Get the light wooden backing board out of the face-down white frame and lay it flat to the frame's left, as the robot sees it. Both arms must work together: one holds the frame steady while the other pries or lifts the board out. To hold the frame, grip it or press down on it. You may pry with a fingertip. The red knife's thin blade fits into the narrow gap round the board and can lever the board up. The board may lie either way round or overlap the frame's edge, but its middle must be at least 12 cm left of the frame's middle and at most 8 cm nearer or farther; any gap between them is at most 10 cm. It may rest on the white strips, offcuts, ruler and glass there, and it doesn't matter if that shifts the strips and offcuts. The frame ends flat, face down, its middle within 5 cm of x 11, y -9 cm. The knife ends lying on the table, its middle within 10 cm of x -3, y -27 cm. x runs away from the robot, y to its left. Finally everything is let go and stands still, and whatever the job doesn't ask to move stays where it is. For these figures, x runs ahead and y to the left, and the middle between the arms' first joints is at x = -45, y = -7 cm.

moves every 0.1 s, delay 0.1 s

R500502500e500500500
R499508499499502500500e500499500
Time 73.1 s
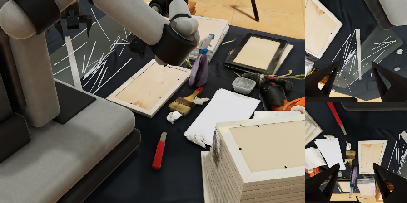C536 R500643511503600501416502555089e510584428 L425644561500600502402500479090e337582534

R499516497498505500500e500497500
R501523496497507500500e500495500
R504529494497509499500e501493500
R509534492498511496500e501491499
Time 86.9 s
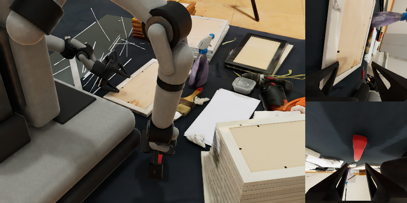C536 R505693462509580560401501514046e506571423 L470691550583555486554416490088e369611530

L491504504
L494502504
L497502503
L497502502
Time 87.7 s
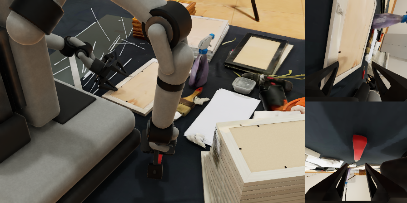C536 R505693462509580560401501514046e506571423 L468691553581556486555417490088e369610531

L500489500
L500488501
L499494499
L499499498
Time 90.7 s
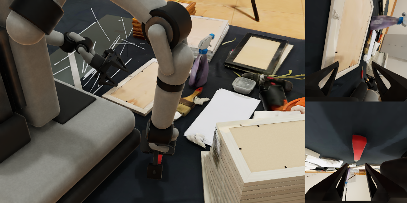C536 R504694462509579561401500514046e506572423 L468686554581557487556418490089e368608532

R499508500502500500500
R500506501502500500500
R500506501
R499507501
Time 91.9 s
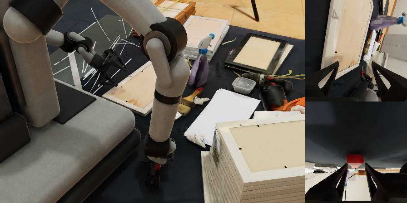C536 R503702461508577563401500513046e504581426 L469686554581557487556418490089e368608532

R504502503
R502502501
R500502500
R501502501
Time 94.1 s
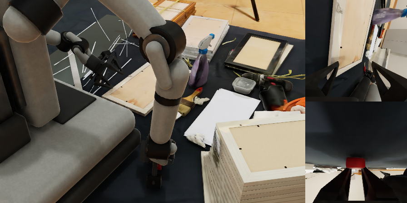C536 R504703462509576564401500513024e504583427 L464688552580557481555418486089e366607532

R501497501 L495508496
R501493501 L495509495
R504486503 L495508496
R508481504499501499490 L495508497
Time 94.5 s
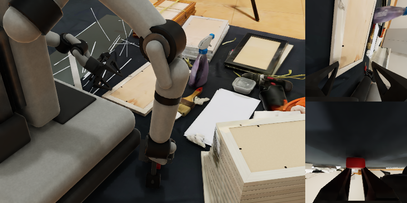C536 R503702463508576564401499513024e504581427 L463689551580557480555418486089e366608532

R514476513495503499490 L495508498
R516474523492505500490 L496508498
R516476527494505500490 L496507498
R516477528494505499490 L496508498
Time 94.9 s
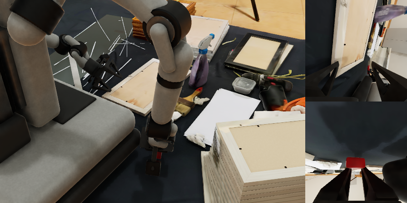C536 R505694468509582557401499517024e506571427 L462691550580557480555418485089e366608532

R513478525491506500490 L496509497
R512474531492506500490e501474499 L495509497
R508476534491506501490e501479502 L495510497
R501479533490507502490 L495509497
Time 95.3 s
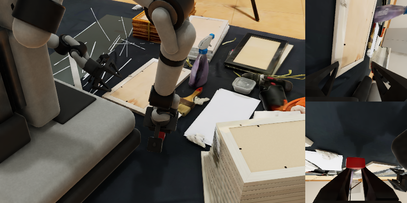C536 R508686478511589545403500525024e507562429 L462691550580556480554417485089e365608532

R495483528491506502490 L495510497
R489485532491505503490 L495509497
R489484535490505503490 L495509497
R489483535491504503490 L495509497
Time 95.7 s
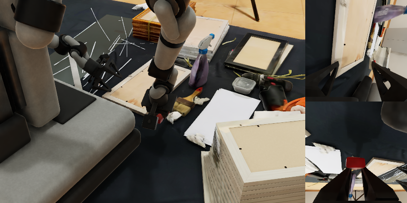C536 R506681488511595529406500534024e507558433 L462691550580556480554417485089e365608532

R483485531490504504490 L495509497
R478487526487505505490 L495509497
R482490521491503504490 L495509497
R481490519492503504490 L495509497
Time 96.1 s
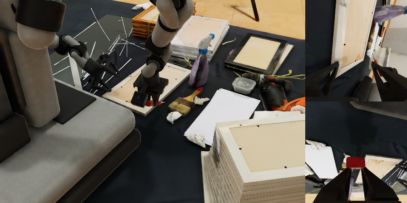C536 R497676500505599514409499540024e507557442 L462691550580556480554417485089e365608532

R476492513487505506490 L495509497
R480494511491503505490 L495509497
R477492518492502505490 L495509497
R475492512487505506490 L495509497
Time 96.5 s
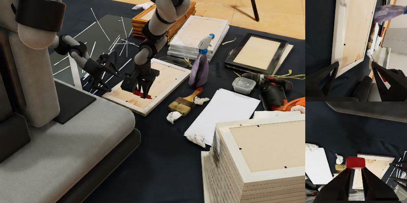C536 R489673505499600502411498545024e507559449 L462691550580556480554417485089e365608532

R480493512491503504490 L495509497
R477493515492502505490 L495510497
R478494509489503505490 L495509497
R479494513491503505490 L495509497
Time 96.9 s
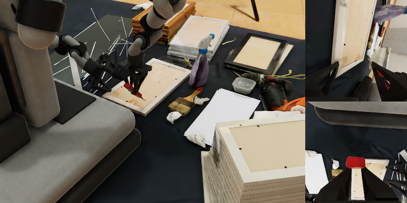C536 R481670508491598484414500551024e505562458 L462691550580556480554417485089e365608532

R479495512493502505490 L495509497
R483498507492502504490 L495509497
R488499505493502503490 L495509497
R489498506495501503490 L495509497
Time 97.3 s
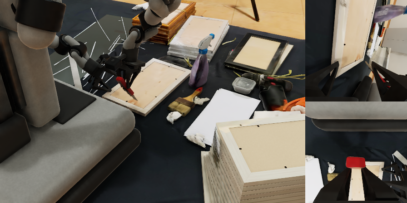C536 R473669512484595474416501555024e502565465 L462691550580556480554417485089e365608532

R490498505497501503490 L495509497
R493502503497500503490 L495509497
R496504503496500503490 L495509497
R497506503496501503490 L495509497
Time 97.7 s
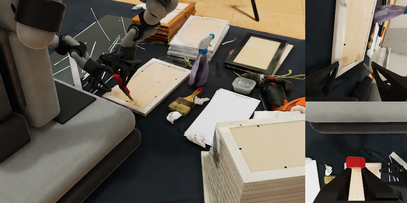C536 R471669514480593469417501555024e500567468 L462691550580556480554417485089e365608532

R495505503497500502490 L495509497
R496505502497500502490 L495509497
R497502501 L495509497
L495509497
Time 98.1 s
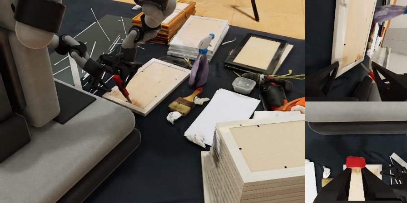C536 R470671515478591466417501556024e499570471 L462691550580556480554417485089e365608532

L495509497
L495509497
L495509497
L495509497
L495509497
L495509497
R501502501 L495509497
R501504501 L495509497
R501506502 L495509497
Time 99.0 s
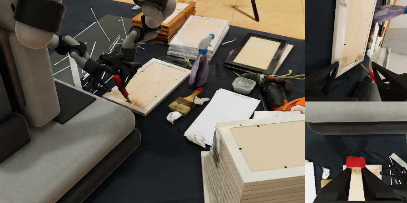C536 R470671515477591465417501556024e498571472 L462691550580556480554417485089e365608532

R501506502 L495509497
R501506503 L495509497
R501506503 L495509497
R500505503 L495509497
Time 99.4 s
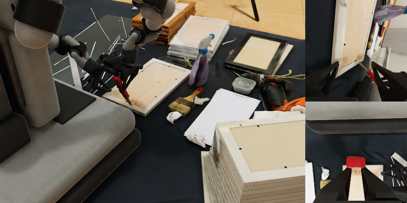C536 R470673515477591465417501556024e498573472 L462691550580556480554417485089e365608532

R500503502 L495509497
R500502502 L495509497
R500502502 L495509497
R500503502 L495509497
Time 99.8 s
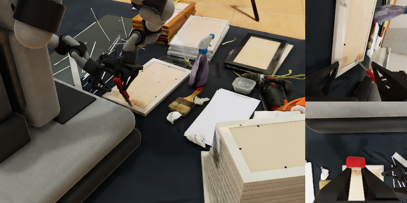C536 R470674516477591465417501556024e497574473 L462691550580556480554417485089e365608532

R500503502 L495509497
R500504502 L495509497
R500504501 L495509497
R500505501 L495509497
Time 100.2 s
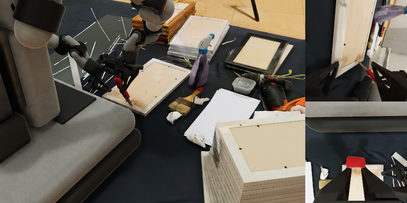C536 R470674516477591465417501556024e497574473 L462691550580556480554417485089e365608532

R500505501 L495509497
R500506501 L495509497
R501506501 L495509497
R501507502 L495509497
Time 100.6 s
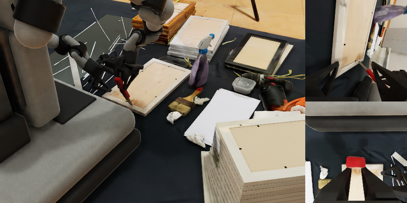C536 R471674517477591465417500555024e497574474 L462691550580556480554417485089e365608532

R500500500 L495509497
R500500500500500500490 L495509497
L495509497
L495509497
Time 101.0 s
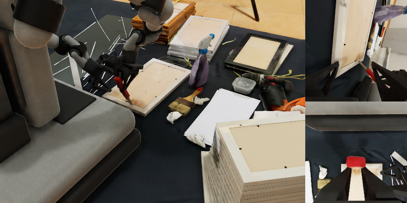C536 R470674518477591465417500555024e496575474 L462691550580556480554417485089e365608532

L495509497
L495509497
L495509497
R501501500 L495509497
R500502501 L495509497
R500503501 L495509497
R500503500 L495509497
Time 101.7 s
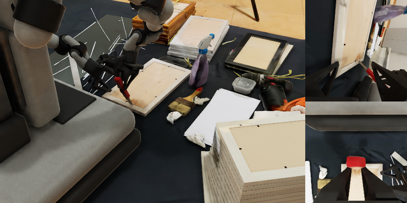C536 R470674518476591465417500555024e496575474 L462691550580556480554417485089e365608532

R500504500 L495509497
R500504500 L495509497
R500505500499500499490 L495509497
R500506501 L495509497
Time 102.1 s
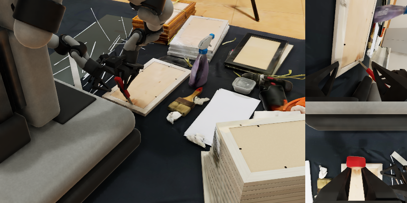C536 R471674518476591465416500555024e496575475 L462691550580556480554417485089e365608532

R500506501 L495509497
R501505500 L495509497
R501503501 L495509497
R501503502 L495509497
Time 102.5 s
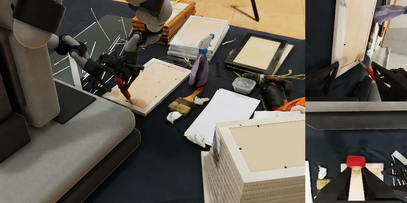C536 R471676519476590464417500556024e495576476 L462691550580556480554417485089e365608532

R500504502 L495509497
R500504502 L495509497
R500505501 L495509496
R501505501 L495509496
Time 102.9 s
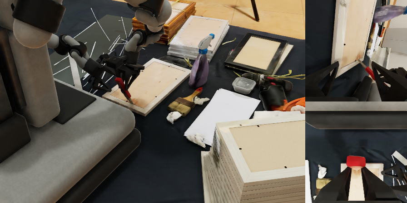C536 R471676519477590464416500555024e495576476 L462690550580556480554417485089e365608532

R500505501 L495509496
R500500500500500500490 L495509496
L495509496
L495509496
L495509496
R499502500501501499490 L495509496
R498504499502501498490 L495509496
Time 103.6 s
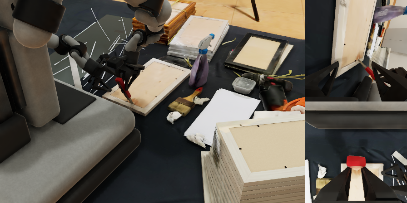C536 R471676519477590464416500555024e495576476 L462690550581556480554417485089e365608532

R497505498505502496490 L495509496
R498506496506501495490 L495509496
R498506496507501495490 L495509496
R498506496507501496490 L495509496
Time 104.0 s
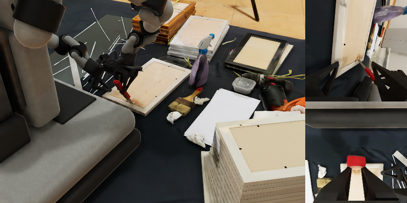C536 R470677518481593469416501555024e497574473 L462690550581556480554417485089e365608532

R499506496507501495490 L495508496
R499506496507501496490 L495509496
R500506496506501496490 L496508496
R500505497506501496490 L495508496
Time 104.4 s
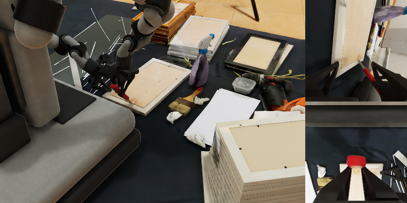C536 R468679516485596478416500555024e500572469 L462690550581556480554417485089e365608532

R502502500504501497490 L495509496
R505500503 L495509496
R506499505 L495508496
R506500504 L495509496
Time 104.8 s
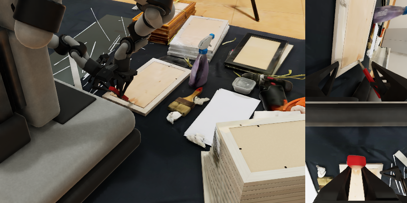C536 R467680515487597481417500555024e500572467 L462690550581556480554417485089e365608532

R507500505 L495508496
R506499506 L495508496
R504499505 L495509496
R501498504 L495508496
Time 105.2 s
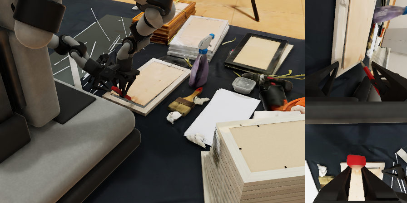C536 R470680516488598481417501556024e500572467 L462690550581556480554417485089e365608532

R500498503 L495508496
R499498503 L495509496
R499498503 L495509496
R499498503 L495509496
R499498503 L495508496
R499499503 L495509496
R500499502 L495508496
R499499502 L495508496
L495509496
L495509495
R500500501501499499490 L495509496
R500501500503499498490 L495508496
R500503499505500497490 L495509496
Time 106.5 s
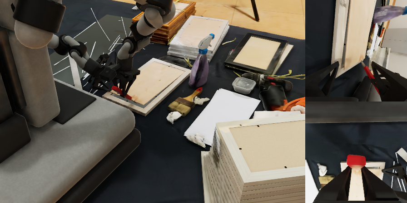C536 R470680517489598482417501556024e500572467 L462690550581556480554417485089e365608532

R500503498506500496490 L495509496
R505504496505501495490 L495508496
R505502498505501496490 L495509496
R504499499505500497490 L495508496
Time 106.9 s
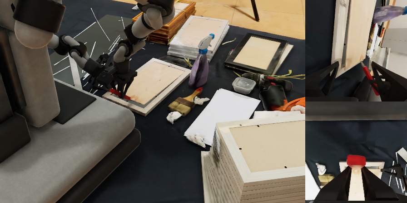C536 R469681516493599489417500556024e501571465 L462690550581556480554417485089e365608532

R505496499505500496490 L495508496
R505495499504500496490 L495509496
R504496500504500497490 L495509496
R505497500504501497490 L497505497
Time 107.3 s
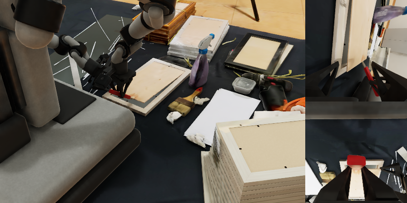C536 R468681516496600495417500555024e502570463 L462690550581556480554417485089e365608532

R504497499503501497490 L498503498
R504498499 L502497500
R504499500 L505492501
R504499500 L505492502
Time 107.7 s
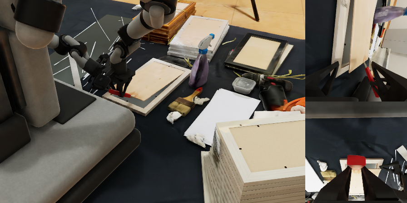C536 R468680516499600498417500556024e503569462 L462691550580557480555418486089e365608532

R504499500 L507490502500499498500
R505499500 L508488504501498496500
R504499500 L507490503501499496500
R505499500 L505493502502497492500
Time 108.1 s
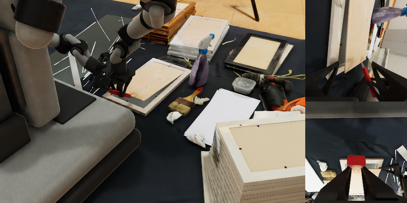C536 R468680516499600498417500556024e503569462 L464688550581556481554417487089e365608531

R504499500 L506495501503496487500
R504500499 L505498497502495485500
R504500499 L504498498502494485500
R504499500 L505495500503494484500
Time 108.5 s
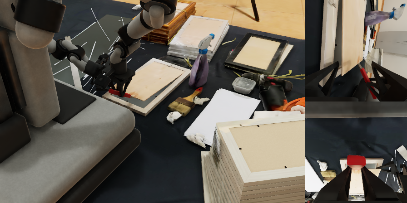C536 R468680516499600498417500556024e503569462 L465687549588545485543411487089e363610529

R504499500 L506495500503495484500
R504499500 L505496500502496488500
R504499500 L504497502502496491500
R504499500 L504496503501498494500
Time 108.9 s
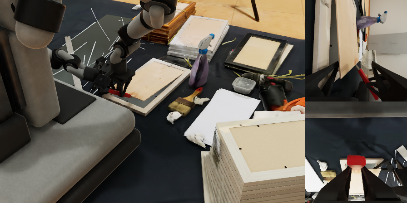C536 R468680516499600498417500556024e503569462 L466687547596526493525404486089e360614525

R503500500 L502497504
R502500499 L502497505
L502496505
L502496504
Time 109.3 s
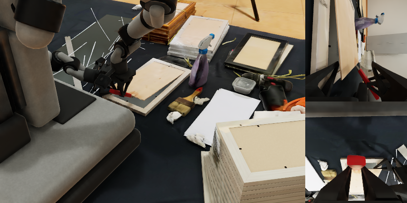C536 R469680516500600499417500556024e503569462 L467687547597523494522404486089e361615524

L502496504
L502496504
L502496504
L502496504
L502496504
L502497503
L502498502
hold
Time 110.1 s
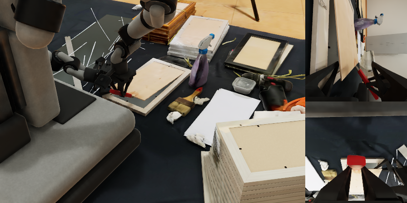C536 R469680516500600499417501556024e503568462 L467686548597523494522403486089e361615524

hold
hold
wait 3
L500500500500500500460
L500500500500500500460
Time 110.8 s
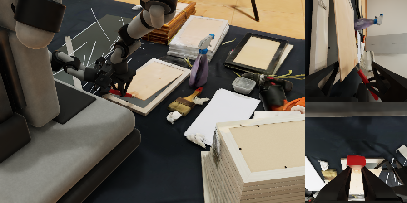C536 R469680516500600499417501556024e503568462 L467686548597522494521403486082e361615524

L500500499500500500460
L500500500500500500460
L500500500500500500462
L500500500500500500477
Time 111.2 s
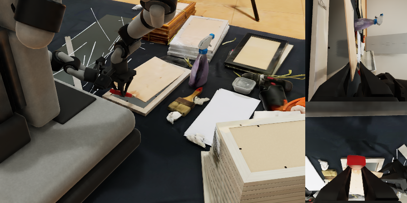C536 R469679516500600499417501556024e503568462 L467686548597522494522403486014e361615524

hold
hold
hold
hold
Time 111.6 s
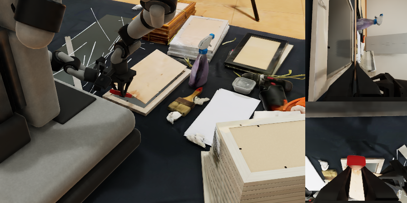C536 R469680516500600499417501556024e503568462 L467686548597522494521403486003e361615524

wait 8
L499497501
L498494501
L493490504
L488488508
R504500497 L478492514
R507499495 L471496518
